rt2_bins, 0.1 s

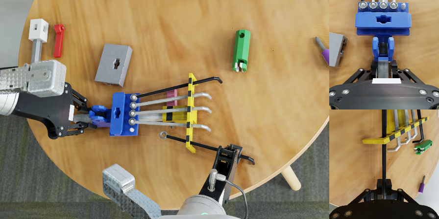R 450 -89 26, 70 -11 -71, 68 -22 70, 4. L 503 160 19, 1 -51 -86, -100 -5 1, 19. Camera 309 -208 715, 28 31 -91, 10 -95 -29

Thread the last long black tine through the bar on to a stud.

0 128 128 128 128 128 128 255 128 127 128 128 128 128 190
